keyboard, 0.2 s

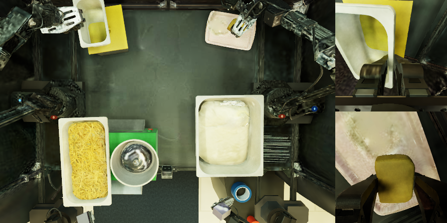R 304 828 332, -10 99 6, 59 1 81, 45. L -314 678 280, 19 93 32, -96 25 -15, 6. Camera 871, 0 100 -5, 100 0 0

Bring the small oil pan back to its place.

R> d1 f6 x45 L> x6
